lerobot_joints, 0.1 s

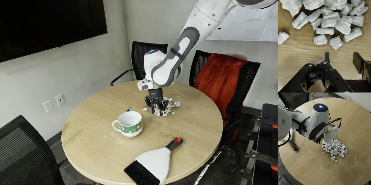R joints -16 54 12 -94 -16 145 -87, 655 -50 35, -3 1 -100, -100 0 3, 46. Camera 267 577 581, 55 -69 -48, -81 -57 -11
{"j1.pos": -15.8, "j2.pos": 54.3, "j3.pos": 11.8, "j4.pos": -94.3, "j5.pos": -16.1, "j6.pos": 145.4, "j7.pos": -86.5, "grip.pos": 53}

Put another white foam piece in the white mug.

{"j1.pos": -14.9, "j2.pos": 57.0, "j3.pos": 10.8, "j4.pos": -92.7, "j5.pos": -17.1, "j6.pos": 148.1, "j7.pos": -85.6, "grip.pos": 53}
